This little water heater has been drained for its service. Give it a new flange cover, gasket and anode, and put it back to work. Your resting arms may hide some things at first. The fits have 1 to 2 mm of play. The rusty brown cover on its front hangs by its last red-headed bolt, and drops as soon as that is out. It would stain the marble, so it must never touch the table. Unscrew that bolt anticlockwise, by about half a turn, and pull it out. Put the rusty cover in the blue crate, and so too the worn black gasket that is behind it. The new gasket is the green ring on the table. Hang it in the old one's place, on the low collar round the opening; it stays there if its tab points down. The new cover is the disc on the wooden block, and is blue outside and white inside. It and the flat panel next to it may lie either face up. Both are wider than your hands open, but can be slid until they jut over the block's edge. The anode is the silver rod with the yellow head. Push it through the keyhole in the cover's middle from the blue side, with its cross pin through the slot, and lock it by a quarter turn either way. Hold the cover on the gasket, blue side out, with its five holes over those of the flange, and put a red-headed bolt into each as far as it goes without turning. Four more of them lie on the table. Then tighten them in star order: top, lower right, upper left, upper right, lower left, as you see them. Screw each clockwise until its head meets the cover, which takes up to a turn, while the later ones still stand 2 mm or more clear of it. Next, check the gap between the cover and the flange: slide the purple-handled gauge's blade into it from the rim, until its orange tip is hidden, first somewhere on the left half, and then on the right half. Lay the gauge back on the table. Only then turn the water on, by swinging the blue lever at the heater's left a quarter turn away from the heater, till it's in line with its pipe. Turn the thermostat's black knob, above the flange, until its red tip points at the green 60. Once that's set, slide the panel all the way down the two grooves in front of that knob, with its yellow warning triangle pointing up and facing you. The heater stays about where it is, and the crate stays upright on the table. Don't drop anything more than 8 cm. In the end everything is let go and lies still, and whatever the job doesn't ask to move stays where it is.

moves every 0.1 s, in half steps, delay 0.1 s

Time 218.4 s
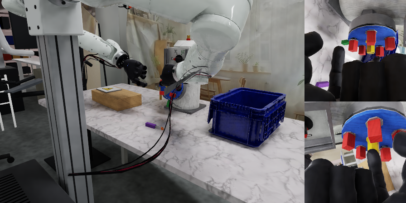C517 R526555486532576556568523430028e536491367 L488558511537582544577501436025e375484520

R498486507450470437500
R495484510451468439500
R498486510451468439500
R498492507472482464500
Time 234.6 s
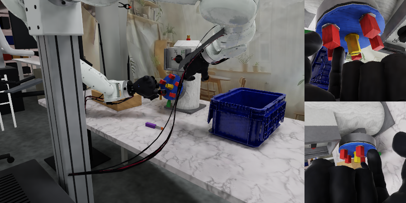C517 R548543468536582545577501436027e537480356 L511567499567555550573439469026e388517503

L505498506501500501472e500506494
L501500501500498500488
L501500501500500500489
L499500501500500500489
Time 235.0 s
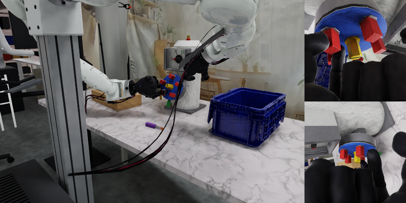C517 R548543468536582545577501436027e537480356 L512567500567555550573440467016e389517503

L500500503516510520490
L501500504535518541490
L500496506542524548490
L500496506542524548490
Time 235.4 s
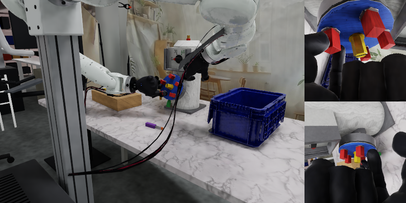C517 R548543468536582545577501436027e537480356 L512568499561559553579460453015e389512508

L501496504544524550490
L501496504544524550490
L503496506542524548490
L504496504542524548490
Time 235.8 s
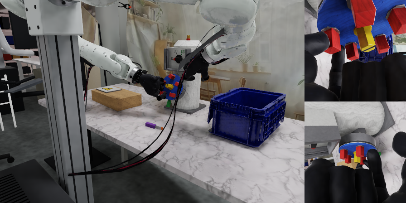C517 R548543468536582545577501436027e537480356 L512568500549562562575506434015e394500515

L504496504545524548490
L503496503545524548490
L506496503544524550490e591454489
L506496503544526550490
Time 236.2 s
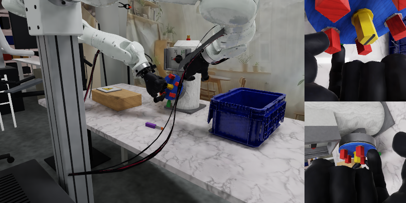C517 R548543468536582545577501436027e537480356 L512568500539557572553550432015e408491517

L506496500526516528519
L506498500510506507519
L503500500500500500513
hold
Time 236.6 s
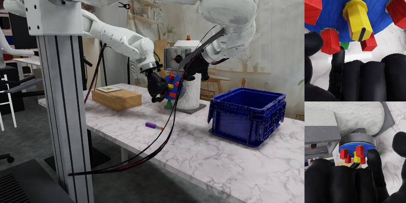C517 R548543468536582545577501436027e537480356 L513568501536552577537568437025e419485514

hold
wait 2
L488492484
L474486469
L475488474478488474500
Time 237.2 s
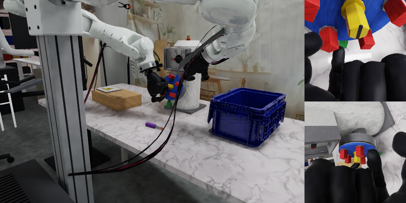C517 R548543468536582545577501436027e537480356 L512566499536552577538568437026e416486515

L485494484457476448500
L480506502445468442500
L483510502445468442500
L488510505447468443500
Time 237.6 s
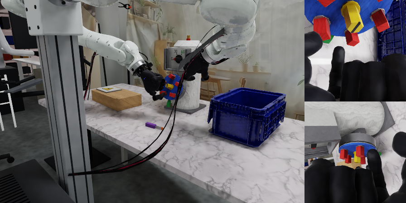C517 R548543468536582545577501436027e537480356 L511564495546558567566528430026e399495517

L487514504447470443500
L488514505447470443500
L488518505447468443500
L490518504445468442500
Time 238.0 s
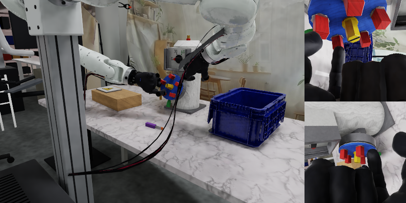C517 R548543468536582545577501436027e537480356 L510563496560559555579470446026e386508511

L493518498445470442500
L494518497470482468500
L496518496492494494500
hold
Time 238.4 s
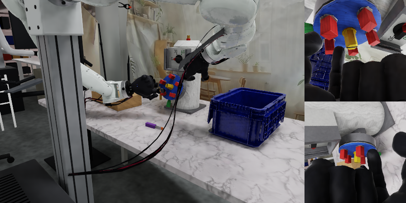C517 R548543468536582545577501436027e537480356 L509565496569553549571435472026e385519501

hold
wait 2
L508504509501502501500
L514508517
L518508525504500504500
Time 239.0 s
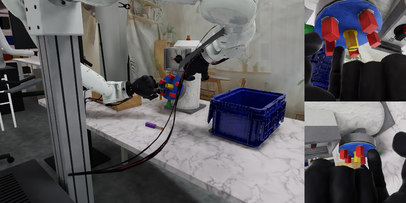C517 R548543468536582545577501436027e537480356 L510566497569554549571435472026e386520501

L519508523504500504500
L512504513503502503472
L505500506501502501472
L501500501500500500489e496506493
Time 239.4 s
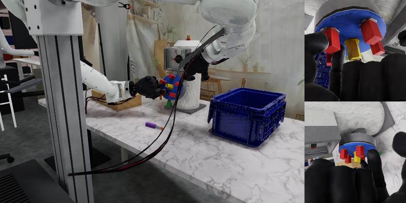C517 R548543468536582545577501436028e537480356 L513567500568554549572437470016e389520501

L500500503500500500489e496506493
L500500503500498500489
L500500503519510520490
L501502504537520542490
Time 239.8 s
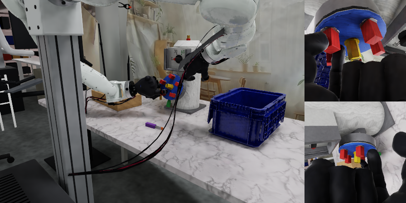C517 R548543468536582545577501436028e537480356 L513567500567555550573440468016e388519502

L501498507544524550490
L500498506542524551490
L498498507545524551490
L500496506545524551490
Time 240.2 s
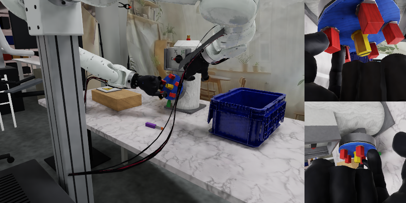C517 R548543468536582545577501436028e537480356 L513568500556561556579480443015e390508511

L501496507545524551490
L503498506545524551490
L503498506546524550490
L500500500500500500490
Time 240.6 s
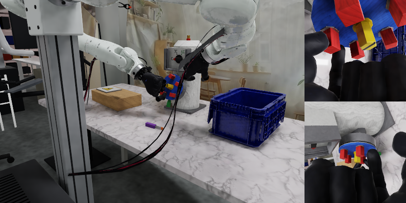C517 R548543468536582545577501436028e537480356 L513568500544560566567528431016e398498516

L500500500500500500490
L494502503508502509490
L500500500508504509490
hold
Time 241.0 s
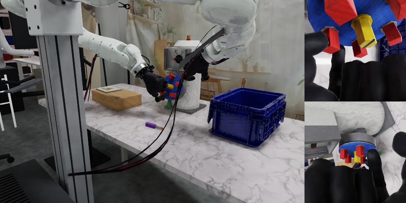C517 R548543468536582545577501436028e537480356 L513568500543560568564533431016e402496516

hold
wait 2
L500502500500500500517
L500500500500500500517
L500500500500500500514
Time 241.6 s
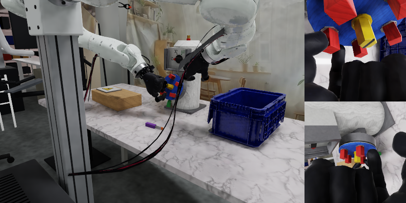C517 R548543468536582545577501436028e537480356 L513568500543559568564533431019e402496516

L500500500
hold
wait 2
L485492481497498500500
L469484461
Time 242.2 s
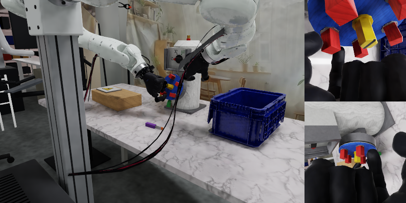C517 R548543468536582545577501436028e537480356 L513568500543560568564533431026e401497516

L468492454480484496500
L477502458466470493500
L481512463458460490500
L483516461454458488500
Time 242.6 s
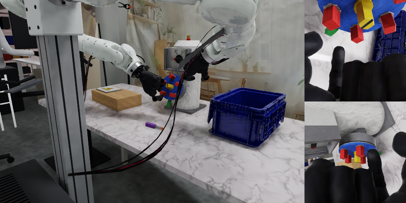C517 R548543468536582545577501436028e537480356 L508566492535569564575520437026e395501515

L483520461451456488500
L483520464449454490500
L484518463449456490500
L484518463449456490500
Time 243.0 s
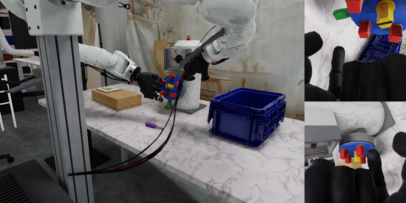C517 R548543468536582545577501436028e537480357 L505569485524586545592494462026e388511509

R472500520482490487500 L484520463451456491500
R445500541467478473500 L483520461451456491500
R423488561466470469500 L485518457451456488500e467550444
R427490557464470468500 L485518457451454488500e467548438
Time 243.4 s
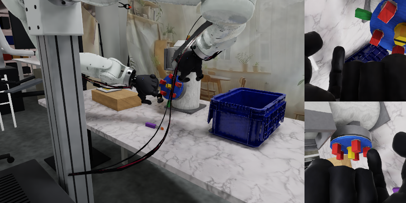C517 R542544473543583535581482444028e539479365 L503573478521596521598479497026e382519501

R429492556462470468500 L485520457448454488500
R429494556462470468500 L485518457449456490500
R434496553460472466500 L486518458449456490500
R434496553460472466500 L487518457449456490500
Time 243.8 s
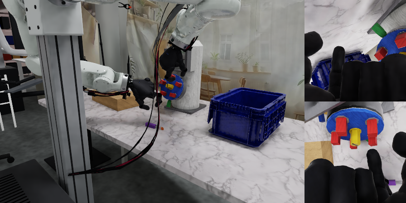C517 R527543483556580522582451472028e539475388 L500576471527596494590477536026e376528488

R465496533478484479500 L486518458449456490500
R494498511495496491500 L486520458449456490500
R513502496 L486520458449454490500
R504500499e500482503 L486520458449454490500
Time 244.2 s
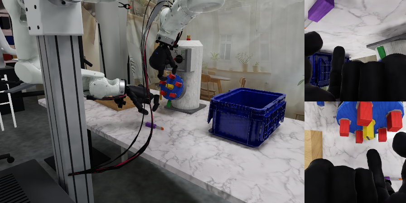C517 R520543489563576518578438487028e535469405 L498579463540587471572489569026e373534474

Re500482503 L491512473470474495500
R504500499 L495508488490492498500
Le496500490
hold
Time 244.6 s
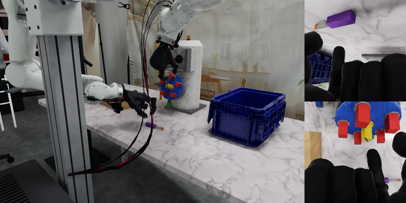C517 R521543489564575518577437487028e535468405 L496581459549579464560500580026e371536464

hold
hold
hold
hold
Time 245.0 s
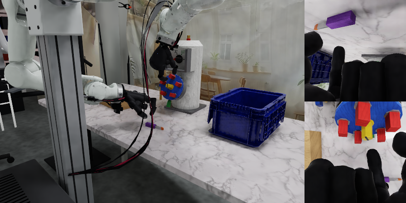C517 R521543489563575517577438487028e535468405 L496581459549579464560500580026e371536463

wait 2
L498516513
L498530524
L496530525
L498526518
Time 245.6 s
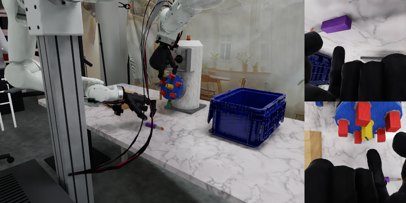C517 R521543489563575517577438487028e535468405 L496584461549579463560500580026e371536463

L500524511
L501524510
L501516507
L500512506
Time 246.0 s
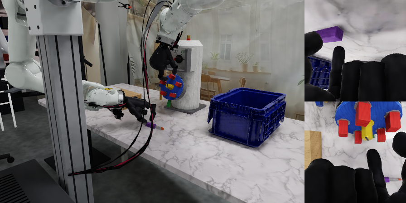C517 R521543489563575517577438487028e535468405 L496589463549579463560500580026e371536462

L500512503
L500514503
L501514501
L501514501
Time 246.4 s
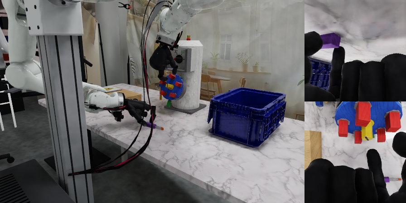C517 R521543489563575517577438487028e535468405 L496592463549579464560500580026e372537462

L500508500499500501472
L500502503499500501472
L500500506500498500490
L498500504500498500490
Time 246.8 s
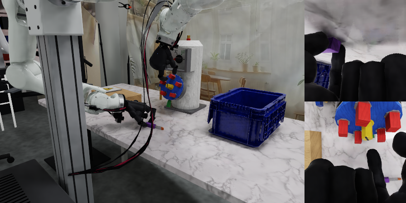C517 R521543489563575517577438487028e535468405 L496593463548579463560501580014e372537462

L498500504500500500490
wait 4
L499474501
L498446504
L495438532507500502490
